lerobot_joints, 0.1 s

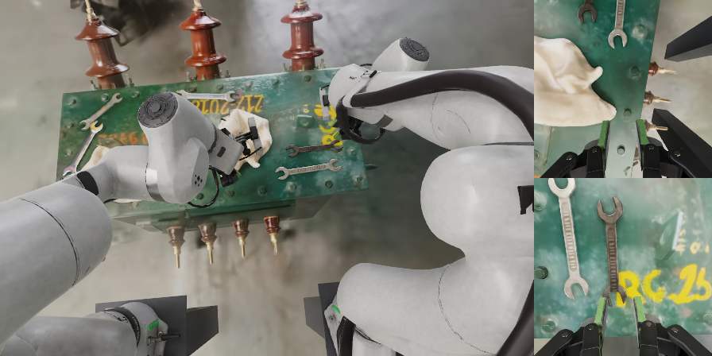R joints -34 11 29 -138 16 144 -109, 490 -300 91, -1 26 -97, 100 3 0, 33. L joints -7 -10 -30 -149 -30 149 67, 368 1 171, 5 -26 -96, -98 -21 0, 33. Camera 62 -59 966, 32 -3 -95, -8 -100 0
{"right_j1.pos": -34.4, "right_j2.pos": 10.5, "right_j3.pos": 29.4, "right_j4.pos": -137.9, "right_j5.pos": 16.5, "right_j6.pos": 143.9, "right_j7.pos": -108.6, "right_grip.pos": 37, "left_j1.pos": -7.4, "left_j2.pos": -10.3, "left_j3.pos": -30.2, "left_j4.pos": -149.1, "left_j5.pos": -29.9, "left_j6.pos": 148.6, "left_j7.pos": 66.9, "left_grip.pos": 37}

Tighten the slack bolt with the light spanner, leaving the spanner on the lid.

{"right_j1.pos": -37.0, "right_j2.pos": 4.0, "right_j3.pos": 29.7, "right_j4.pos": -138.2, "right_j5.pos": 19.9, "right_j6.pos": 136.9, "right_j7.pos": -112.9, "right_grip.pos": 37, "left_j1.pos": -7.4, "left_j2.pos": -10.3, "left_j3.pos": -30.2, "left_j4.pos": -149.1, "left_j5.pos": -29.9, "left_j6.pos": 148.6, "left_j7.pos": 66.9, "left_grip.pos": 37}
